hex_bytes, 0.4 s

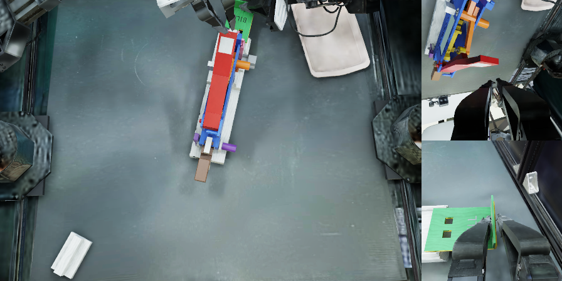R 73 808 536, -85 49 20, 23 1 97, 4. L 25 582 344, 40 89 -22, 88 -32 34, 0. Camera 874, -1 97 24, 100 1 0

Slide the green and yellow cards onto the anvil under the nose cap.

7F67F0803800800800FFF8018028017DE8037E8FFF
